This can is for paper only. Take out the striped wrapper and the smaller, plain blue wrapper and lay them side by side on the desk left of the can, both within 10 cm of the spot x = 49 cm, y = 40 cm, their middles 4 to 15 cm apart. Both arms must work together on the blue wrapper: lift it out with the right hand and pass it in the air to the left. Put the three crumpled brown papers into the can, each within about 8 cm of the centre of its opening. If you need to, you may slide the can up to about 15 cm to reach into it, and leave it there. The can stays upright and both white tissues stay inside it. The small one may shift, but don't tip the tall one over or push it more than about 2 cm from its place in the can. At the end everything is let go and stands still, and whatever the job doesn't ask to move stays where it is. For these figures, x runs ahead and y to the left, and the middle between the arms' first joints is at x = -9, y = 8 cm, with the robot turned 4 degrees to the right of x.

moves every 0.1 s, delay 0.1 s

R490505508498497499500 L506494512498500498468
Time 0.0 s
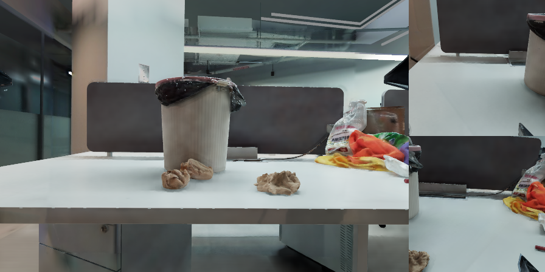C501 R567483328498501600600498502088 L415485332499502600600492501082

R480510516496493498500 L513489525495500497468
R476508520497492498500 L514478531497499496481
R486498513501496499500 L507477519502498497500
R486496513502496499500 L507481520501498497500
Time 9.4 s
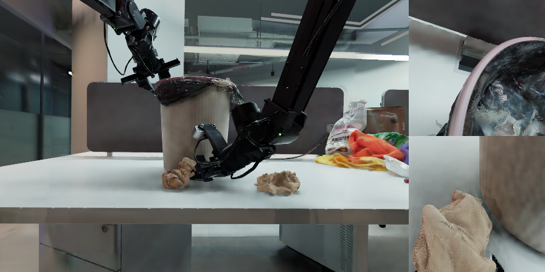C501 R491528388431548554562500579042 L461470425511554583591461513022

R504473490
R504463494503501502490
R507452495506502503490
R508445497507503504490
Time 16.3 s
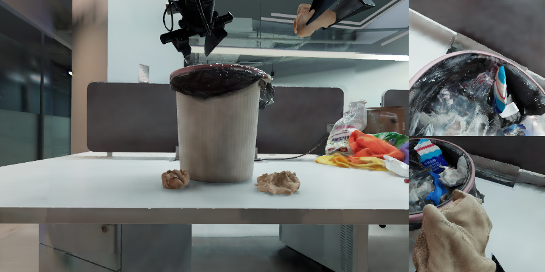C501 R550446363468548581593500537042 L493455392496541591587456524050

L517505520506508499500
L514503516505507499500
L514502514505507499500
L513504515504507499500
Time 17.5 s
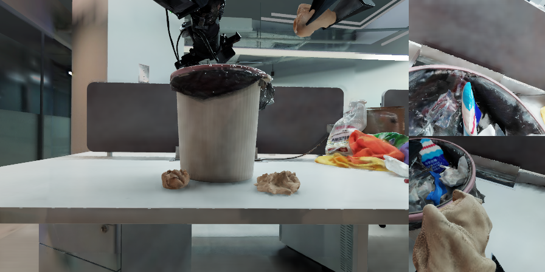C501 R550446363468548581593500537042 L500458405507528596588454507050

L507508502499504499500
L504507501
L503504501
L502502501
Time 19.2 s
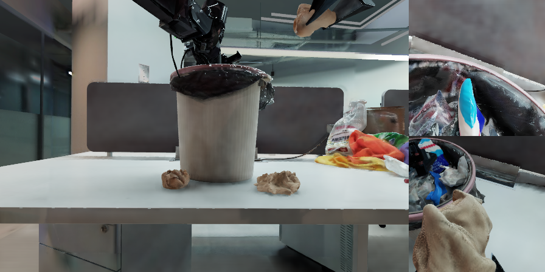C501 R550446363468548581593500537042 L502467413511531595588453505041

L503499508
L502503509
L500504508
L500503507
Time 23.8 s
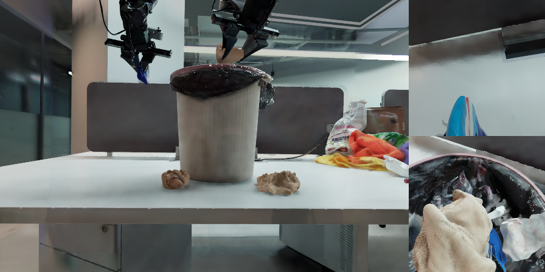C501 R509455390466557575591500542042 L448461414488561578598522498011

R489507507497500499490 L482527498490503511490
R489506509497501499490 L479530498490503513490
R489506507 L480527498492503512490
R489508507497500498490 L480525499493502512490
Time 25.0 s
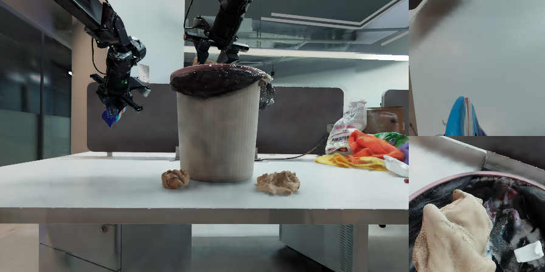C501 R495461401467560572591500542042 L427494412463571560577559478011

R494515505498500499490 L483531499493503514490
R496517505497500499490 L482531499493502514490
R497515505 L484528498493502513490
R498516504 L484531498493502513490
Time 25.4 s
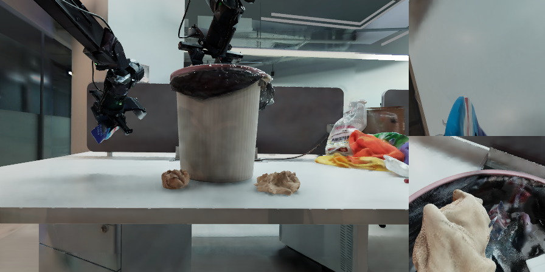C501 R492466403467563571591500542042 L422506411454570555566569469011

R499513504 L485529498494502513490
R499511504 L487528498494502513490
R499506503 L491517498495502509490
R500504502 L494513499498501505490
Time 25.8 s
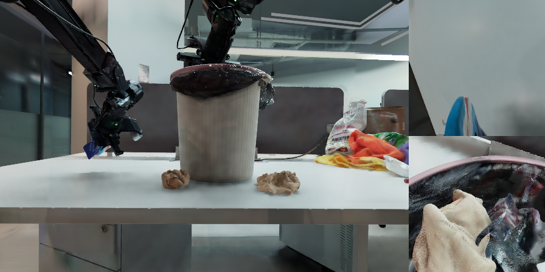C501 R492472404467563570591500542042 L418516410446566552554575461011

R500503502 L496513500
R500503501 L497515499
R500501501 L497514498498500502490
R501501501 L497511499
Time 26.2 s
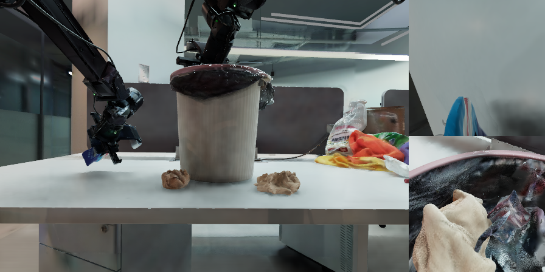C501 R491473404467563570591500542042 L417520410445566552553575461011

L497510499
R501500501 L497510498
R501501500 L497510498
R501502500 L497509498
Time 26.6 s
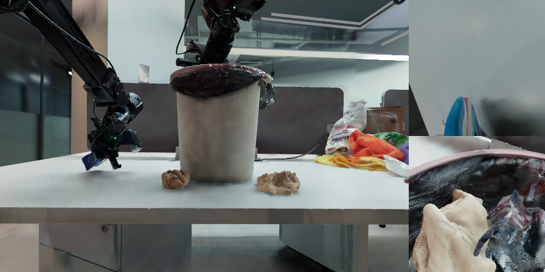C501 R491474405467563571591500542042 L417523410445566552553575461011

L497506498
L497504498
R501501499 L497502498
R502500498 L497503498
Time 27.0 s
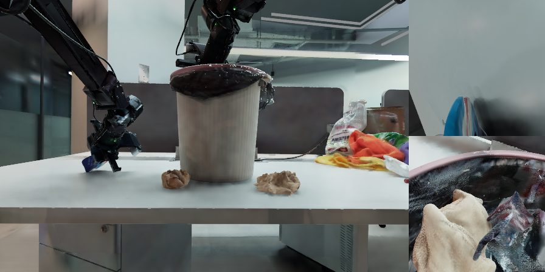C501 R491474405467562571591500542042 L417524410445566552553575461011

R502501498 L497503498
R501501499 L497502498
L498502498
hold
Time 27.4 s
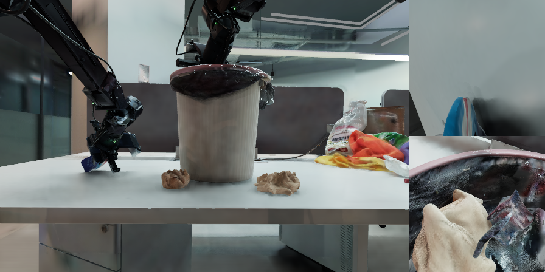C501 R491474405467563571591500542042 L417524410444566551553575461011

hold
hold
hold
R500501500500500499516 L500500500500500501526
R500501500500500499516 L500500500500500501526
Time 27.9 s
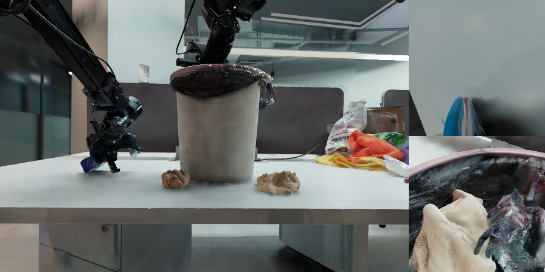C501 R491474404467563570591500542043 L416524410444565551552576460017

R500501501500500500513 L500500500500500501519
hold
hold
R499498500
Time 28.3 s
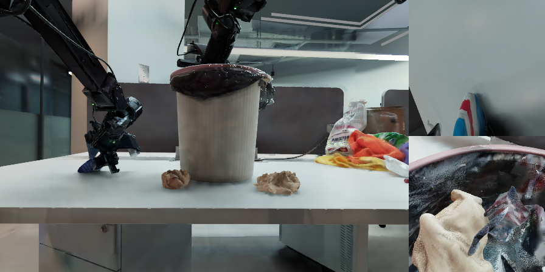C501 R492474405468564570591500542056 L416524410444565551552576460035

hold
hold
hold
R501485496 L509488492
R504471491 L518475484
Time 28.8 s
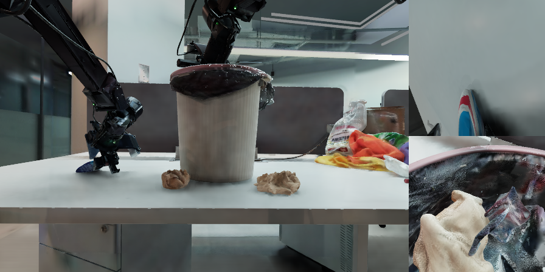C501 R492473405467563570591500542056 L417525409443565550551576460035

R509467486502502496500 L526462478502502493500
R513474484503504492500 L528454477505503487500
R518485485502507488500 L523460480505503483500
R521491487501508487500 L520467482504504483500
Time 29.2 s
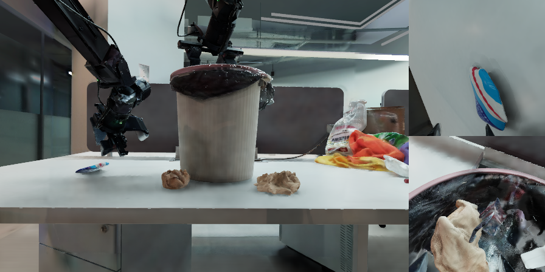C501 R495462400476562574592491537056 L427508400455569556559570461035

R520497490500507488500 L517475485503504485500
R521500490499507487500 L517474485503504485500
R522500488499508486500 L518471485503505484500
R520499489499507488500 L517473486503504485500
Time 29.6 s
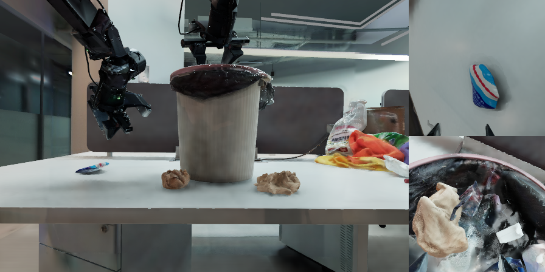C501 R501462396492566575593477529056 L433498395470573561569561461035

R521499489499507488500 L517472486503504485500
R523500489498507488500 L517474486503505485500
R522499489498507488500 L515475487503505486500
R515499492499505492500 L511483492502503490500
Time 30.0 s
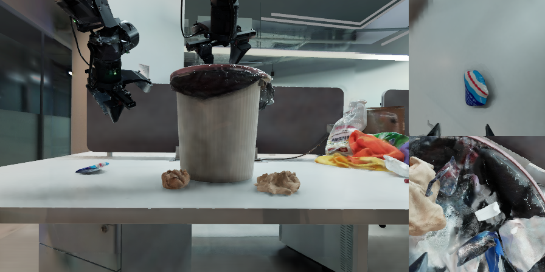C501 R507462393505567574591467524056 L438489391484574565575552460035

R514499493500504493500 L509487493501502491500
R514500493499504493500 L508488492501502492500
R514497494500504493500 L508485492502502492500
R512496494500503494500 L507487494502502493500
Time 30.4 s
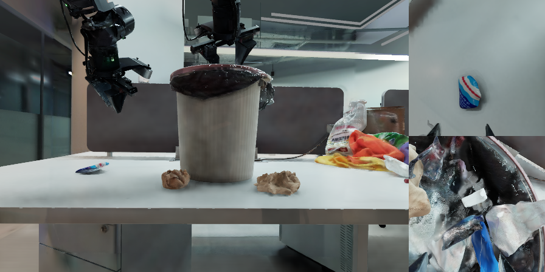C501 R511463392513567573590460520056 L440484389491574567579546459035

R511498494500503495500 L507490495501502494500
R510498494500503495500 L506491496500502494500
R510498495500502495500 L506491495500502494500
R510498495500502495500 L506489496501502494500
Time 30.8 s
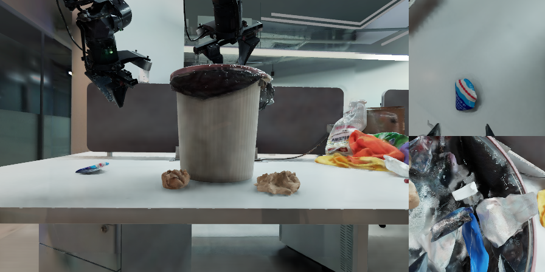C501 R512463391517566573588457518056 L442483387496574567580543458035

R510497495500502495500 L505488496502501494500
R508497496500502497500 L503492498501501496500
R506498497 L502495499501501497500
R505498497 L501497499
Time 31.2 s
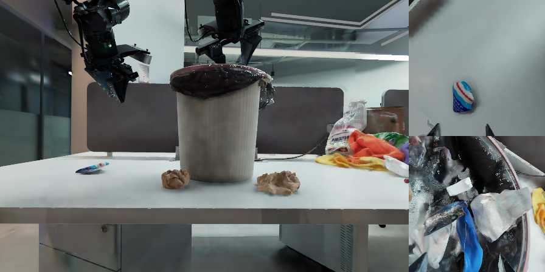C501 R514463390519566573587455518056 L442481387499574568581541457035

R505498497 L502496499
R505498497 L502495500
R504498498 L502495500
R504499498 L501496500
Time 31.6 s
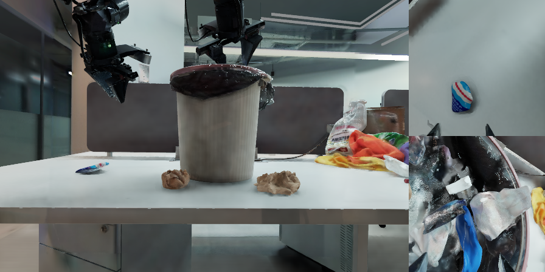C501 R514462390520566573587454518056 L443481386500574568581540457035

R502499499 L500497501
hold
hold
hold
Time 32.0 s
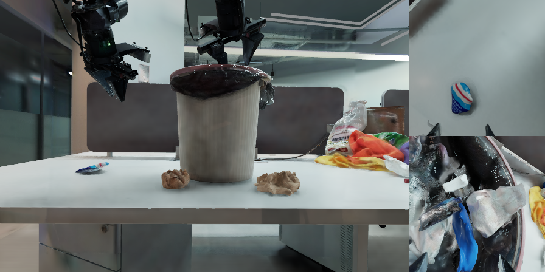C501 R515462389521566573587454517056 L443480386500573568581540457035

hold
R504510505496499501479
R507517509492497503479
R507522511490496503489
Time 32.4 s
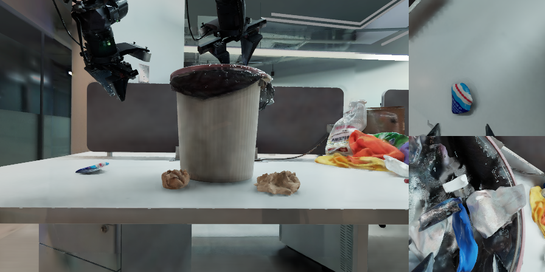C501 R516463391519568571588456519037 L443480387500573568581540457035

R504519507492496502500
R500516504494497501500
R498513503496497501500
R500514503496498501500
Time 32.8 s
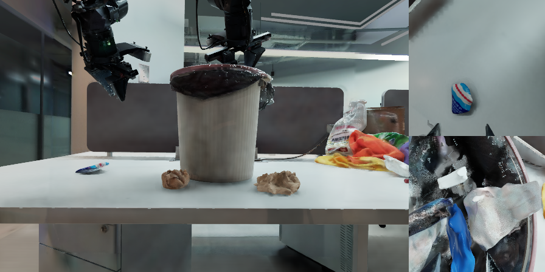C501 R518469393516574566588460524036 L443480387500573568581540457035

R500513504497498501500
R500510505
R499511505498498501500
R499509504498498501500
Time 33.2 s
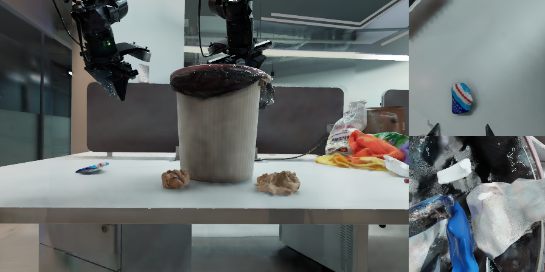C501 R520472394516575564588460525036 L443480387500573568581540457035

R498507504
R497506503
R497505502
R497503502
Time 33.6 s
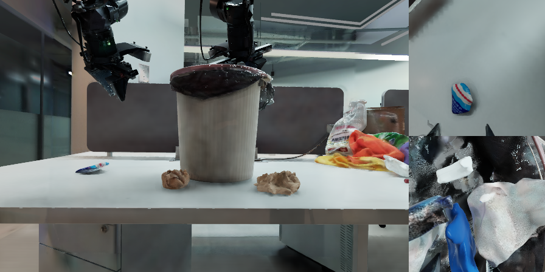C501 R519473395515576563588461526036 L443480387500573568581540457035

R497503502
R498502501
hold
hold
